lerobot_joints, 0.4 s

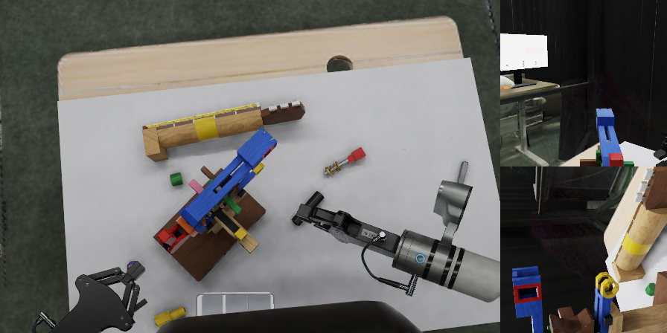R joints -11 98 -131 -64 150 53 -50, 226 -81 190, 47 84 -27, -19 -21 -96, 19. L joints 21 -71 158 87 160 -58 181, 170 157 289, 65 -73 -21, -75 -67 0, 0. Camera 147 14 1018, 19 -2 -98, -11 -99 0
{"right_j1.pos": -11.0, "right_j2.pos": 97.9, "right_j3.pos": -130.9, "right_j4.pos": -64.3, "right_j5.pos": 150.1, "right_j6.pos": 53.1, "right_j7.pos": -50.3, "right_grip.pos": 30, "left_j1.pos": 21.3, "left_j2.pos": -70.6, "left_j3.pos": 158.1, "left_j4.pos": 87.4, "left_j5.pos": 160.5, "left_j6.pos": -57.8, "left_j7.pos": 181.5, "left_grip.pos": 0}

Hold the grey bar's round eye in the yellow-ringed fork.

{"right_j1.pos": -6.3, "right_j2.pos": 84.9, "right_j3.pos": -134.7, "right_j4.pos": -74.1, "right_j5.pos": 145.6, "right_j6.pos": 42.7, "right_j7.pos": -35.5, "right_grip.pos": 28, "left_j1.pos": 21.3, "left_j2.pos": -70.6, "left_j3.pos": 158.1, "left_j4.pos": 87.4, "left_j5.pos": 160.5, "left_j6.pos": -57.8, "left_j7.pos": 181.5, "left_grip.pos": 0}
